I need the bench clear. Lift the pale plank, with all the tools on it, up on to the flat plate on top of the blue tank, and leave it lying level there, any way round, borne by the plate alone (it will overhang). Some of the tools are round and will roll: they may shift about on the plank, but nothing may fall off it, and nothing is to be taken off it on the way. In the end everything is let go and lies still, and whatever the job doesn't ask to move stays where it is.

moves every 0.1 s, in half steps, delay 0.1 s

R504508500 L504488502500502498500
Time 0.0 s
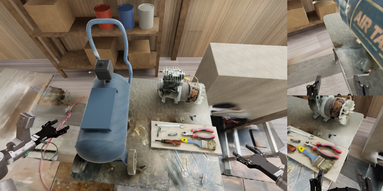C557 R607661281466557575592503540070e580636170 L391658310531557576591504460071e410645193

R506514498 L508478501502504496500
R508518497500498498500e521474481 L508470503504504494500
R508514499e528466476 L508476503e465474484
R506520494 L508476503502502496500e458468479
R506520496 L510484497498506498500
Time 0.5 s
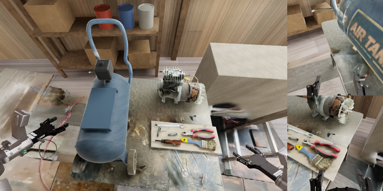C557 R609664282466557575591501540070e582633168 L394652311536554576591500458071e407643192

R508520495498502502500e519474485 L512480501500506496500
R508518497e525468482 L512474503502504494500
R505524492 L510472505502504494500e469474490
R506520496498498502500 L510472505502504494500e463468487
R508518497 L508482501500504498500
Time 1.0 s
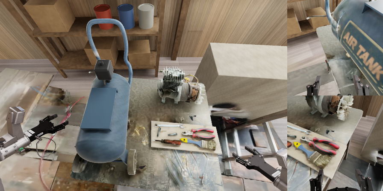C557 R611669281466558574592503540070e586628166 L398645312543551575588496453071e401638191

R504512500e518482493 L506488500
R502508500500502504500e517480491 L508484501500502496500
R504514494498502504500 L514476505502504494500e478480498
R506514496498502506500 L515472507502504496500e476476496
R506512498500502506500 L510480503500504498500
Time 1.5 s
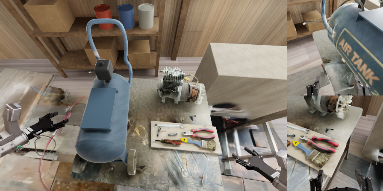C557 R612671280465556575592506539070e588627165 L400640313546548574587493451071e397635191

R504510500500502506500 L512478503502504496500
R502510502500502506500e514488499 L514476505502504494500
R504510502500502506500e518486499 L516474505502504494500e484486503
R504512496 L510482503e484482497
R502508496498500504500 L508488503500502498500
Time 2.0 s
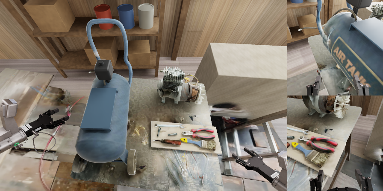C557 R613674281464554576592510537070e590626165 L404634314551545573584489447071e394633192

R502506498500502506500 L514482505502504496500
R502506500 L519478507504504496500
R502506500500502506500e510492501 L522478506502504494500
R502504500501502508500e512492501 L522478506502504494500e488490507
R504508498 L521478507502504496500e486488505
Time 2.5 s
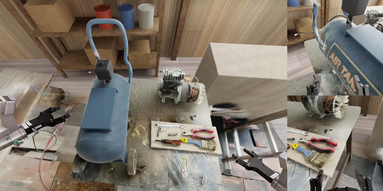C557 R614675280462552577592515535070e591625166 L408629315555542572582486445071e392632194

R502508498498502504500 L518482505502504496500
R502504500 L514486503
R502504500500502506500 L516486505500504498500
R500504500500502506500 L522484506500504496500
R500504500500502506500e510492501 L523482508502504496500
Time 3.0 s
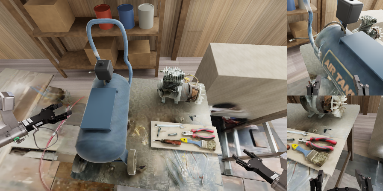C557 R614677280462551577592518534070e592625166 L412625316559539571580484442071e391631196

R502502502500502506500e512492501 L525484508502504496500
R504508498498500506500 L524484506502504496500
R502506498498502506500 L524482506502504496500
R502504500500502506500 L523482508502504496500e493494509
R500502502 L521484507e490492507
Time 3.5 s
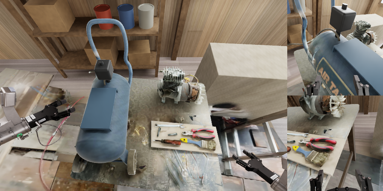C557 R615678280460549577592524532070e593624167 L419620318563535569577481439071e390631199

R500504500500502504500 L520488505502502498500
R500502502500502506500 L526488506502504496500
R502504500500502506500e510492499 L528490506
R502504500500502506500e510490499 L526488506500504498500
R502506498498502504500 L528486506500504496500
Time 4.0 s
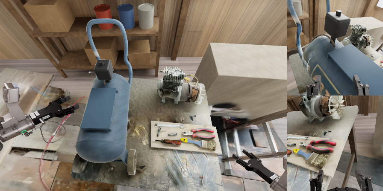C557 R615678280459547579591528531070e594625167 L424617320566533568575480437071e389631202

R502504498498502506500 L527488508
R502504498498502506500 L528488506502504498500e490490507
R502504500500502504500 L526488506e488488503
R500502502500502506500 L524494504500502500500
R500502502500502506500 L528494504
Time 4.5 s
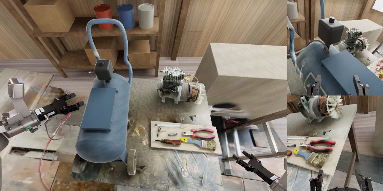C557 R616680280459546579590532529070e594624167 L430614322568531567573479435071e388630205

R500502500500502506500 L530494506500504498500
R500502500500502506500e510492499 L532492506e491492509
R500502500500502506500e510490499 L530494506e488488507
R502506498498500504500 L530496504502504500500
R502506498498502504500 L530494504
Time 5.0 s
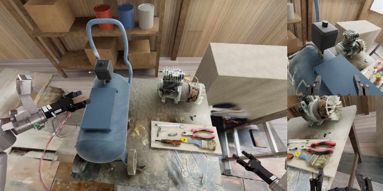C557 R616680280458543580589537527070e595624168 L438612323570530565572478434071e387630208

R500502500500502506500 L528492506
R500502500500502506500 L530494504
R502502500500502506500 L530496504500504500500e485484509
R500502500500502506500 L532498504e481476509
R500502500500502506500 L528504506498502504500
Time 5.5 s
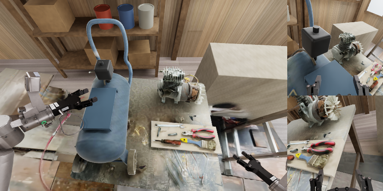C557 R616681279458542580588540525070e596624168 L445610324571529565570478432071e386629211

R500502500500502506500e508492499 L532502504
R502502500500502506500e510492499 L530496504500504502500
R502506498498502504500 L532496504e487484515
R502506498498502506500 L530498504500502502500e485480513
R500504500498502506500 L530504502500504506500
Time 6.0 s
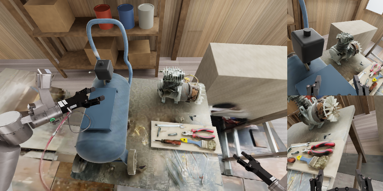C557 R616681279457539581586545524070e596624169 L452610326571530563570479431071e384627215

R500502500500502506500 L530502504500504506500
L530502504
R502502502500502506500 L532502504500504504500
R500502502500502506500 L532502504e485478519
R500502500500502506500e508492499 L530502504500504504500e485474519
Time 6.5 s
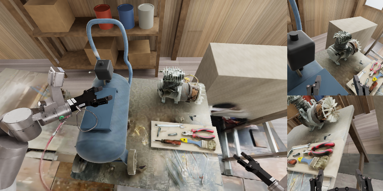C557 R617682279457538582584549522070e597624169 L460610327572532561568481429071e382625220

R500500500500502506500e510490499 L528506504501502508500
R502506498498502504500 L528502504
R502506498498502504500 L530502502500504504500
R502504498498502506500 L530506502500506506500e492482525
R502502500500502506500 L530506504501506508500e492478527
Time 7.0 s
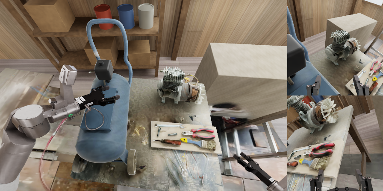C557 R617683279457536583582553520070e597624169 L466612328572536560568485428071e382622225

R502502502500502506500 L526508506501504508500
R500500502500504506500 L528506504501504508500
R500500502500502506500 L528506504501504508500
R500502502500502506500e510494501 L530506506500504506500e502490530
Re512490501 L520504505e495482518
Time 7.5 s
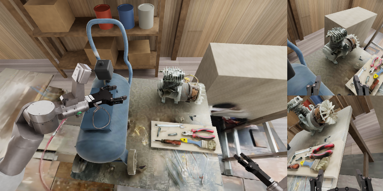C557 R617683280457532584579558519070e597625170 L475613329571541557565490425071e382620233

R500504496498502504500 L518506505501504508500
R502504496499502508500 L521510507503504510500
R502506498499502508500 L528510504503506510500
R502504500500504506500 L528512504501506510500
R502500502500504506500 L528508504501506510500e504482534
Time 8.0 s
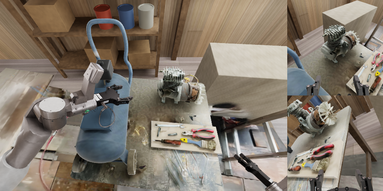C557 R617684279457531585577562517070e598624170 L479615330570545555563495423071e383618239

R502502500501502508500 L528508504501506510500e502476534
R502504500501502508500 L524512506503506514500
R502504502501504510500 L524514506503506514500
R500502502501504510500e508496503 L528514504501508512500
R500504500501504510500e510494503 L528514504501508514500e506474534
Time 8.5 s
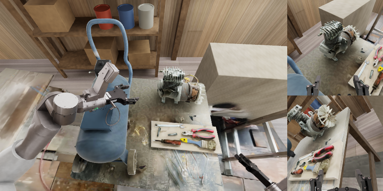C557 R618684279457527586573567515070e598625171 L486618331568551552559503419071e385616247

R502506498498502506500 L524512504503508512500e502468532
R502506498499502508500 L520514505505508514500
R502504500499504510500 L518520505503508516500
R502504500499504510500 L524520502501510516500
R502502500501504510500 L522520502503510516500e508468534
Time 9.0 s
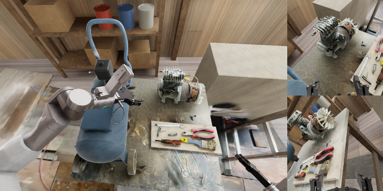C557 R618685279458525587567573512070e599625172 L492623332565559549552512416071e388611255

R502502500500502506500 L514512501503506510500e499466520
R500502502501504508500 L510514503503504512500
R502502502501504510500 L512520505505506516500
R502504500501504512500e506500506 L520526501505510518500
R502504500501504510500e506498504 L518524501503510518500e512468525
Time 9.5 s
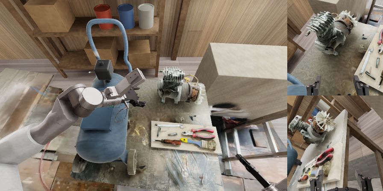C557 R619686279459521589562578510070e598627173 L496627333560565547544521413071e390605261

R500506500499504508500 L516524499503508516500e510464525
R502504500499504510500 L512524501507508518500
R502504500501504512500 L512528501507510518500
R502504500501504512500 L514528499505510516500
R502504500501504510500 L512528499505508516500
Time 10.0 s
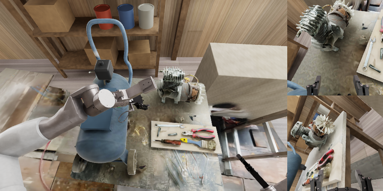C557 R619687279460517590554584507070e599627174 L500634333553572545532532411071e394599267

R502504502501504510500 L512528497505508516500e515472521
R502504502499504512500 L510528495505508518500e515468521
R502504502501504512500 L508526499507508518500
R502502500500504506500 L506518500503504510500
R500504500500504506500e506496500 L504522498503504510500
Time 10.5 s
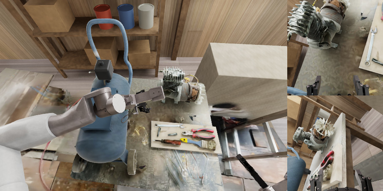C557 R620688279462514591546588505070e598629175 L502640332547576545522540411071e397594271

R500502500501504508500e506496502 L504526498505506514500
R500508496499502508500 L508532495505508516500e517474517
R504506498499504510500 L506530498507508516500e519470519
R502502500499502508500 L504520500505506512500
R502502502501502508500 L504520498505506512500
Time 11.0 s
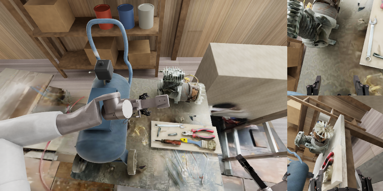C557 R620689279464512592540591504070e598629176 L503646332541579547513546412071e401591274

R502504500501504508500 L504524498507506514500
R502504502501504508500 L504532494507506516500
R502504500501504510500 L504532496507508514500
R502502502501504508500 L504524498505506512500e519478513
R502502500501504508500 L504524498505504512500e521476515
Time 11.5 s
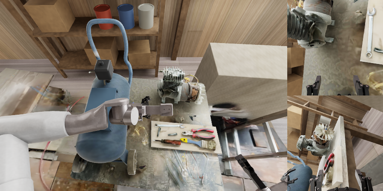C557 R621690278466509594533594503070e597631177 L504654330534580549502551414071e405589278

R502504500501504510500 L504524500507506514500
R502504500499504510500 L502530494507508514500
R500504502499504508500 L502530496507506514500
R502502502501502508500 L502528496505506514500
R502502502501502508500 L502528496507506512500e525486512
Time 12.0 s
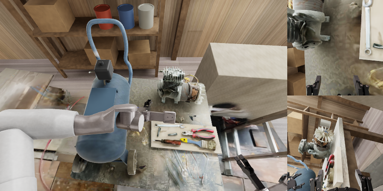C557 R621691278468507594526596501070e597632177 L506659330528581552492556417071e410586280

R502504502501504508500 L500528496507506514500
R502504502501504508500 L502530496507506514500
R502504500501504510500e502500504 L502528498507506514500
R502502500501504508500 L500530494507506514500
R502504500499502508500 L500530494507506512500
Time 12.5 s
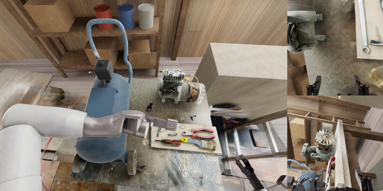C557 R621692278470504595519598501070e596633178 L506666329522580556481560422071e417585283

R502504500499504508500 L502532494507506512500e533492510
R502506500501504508500 L500532494507506514500e537488511
R502504500501504508500 L500528496507506514500
R504502502501504508500 L500526498507504512500
R502502502500502506500 L500520498505504508500
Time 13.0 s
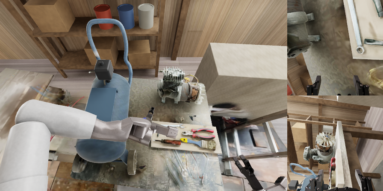C557 R622693278473503596512599500070e596633179 L506673328517579560471562427071e424584286

R502502502500502504500 L500520496505504508500e524490506
R500502500500502506500 L500518498505504508500e528488506
R500502500500502506500 L502516498505504508500
R502502500 L500514498504504506500
R502500502500502504500 L498516496504504506500
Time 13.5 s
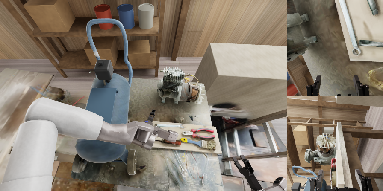C557 R622694278474502597507600500070e595634179 L507678327514577562465562430071e430584287

R502500502 L498516498504502506500e526490504
R500502500500502504500 L500514498502502506500e530484504
L502508502504504506500
R500502500500502504500 L500508502
L498510498502502504500
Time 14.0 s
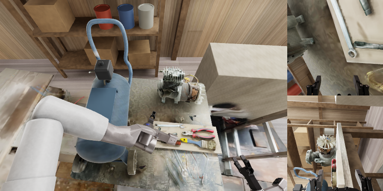C557 R622694278475501597505600500070e595635179 L507680326512576564461563433071e434583287

R502502500500502504500 L498510498e520492503
L500506500e520488503
L500502504504502504500
L500506502504502504500
R500502500500502504500 L498510498502502504500
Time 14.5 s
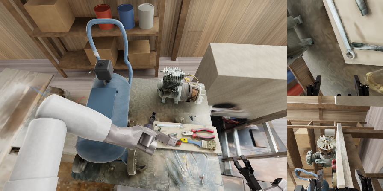C557 R623694278476501597503600500070e594635179 L507682326511575565459563434071e437583288

L498510498502502504500
R500502500500500504500 L500510500502502506500
L500510498e520498501
R502500502500502502500 L500508498502502504500
hold
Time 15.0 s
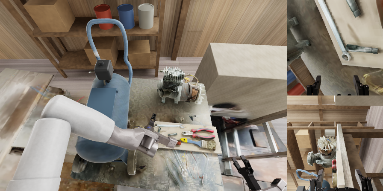C557 R623695278477500597501600500070e594635180 L507685325510575566456562435071e440583288

hold
hold
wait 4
L500508500
L500514500
L500522498500500498500
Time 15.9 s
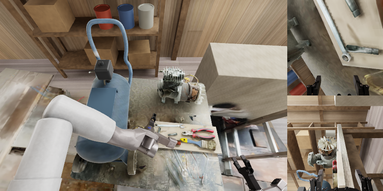C557 R623694278477500597500600500070e594635180 L506686326509574567455563437071e441584288

L502526498
L508526495
L514522497500500496500
L516512497
L512508495
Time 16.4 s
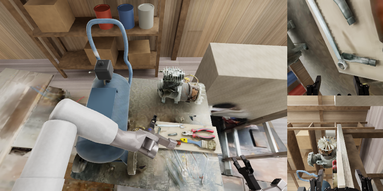C557 R623694278477500597500600500070e594635180 L508691326511573567456564437071e442589288

L516502493
L517500489498500496500
L527500482497502492500
L536502475495504490500
L540502471493504490500
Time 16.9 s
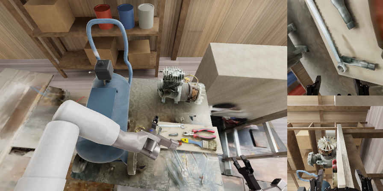C557 R623694278477500597500600500070e594635180 L511691324512573567457565437071e443590288

L542502471493504490500
L540502471493504490500
L540502471493504492500
L540502471493504492500
L538502473493504490500
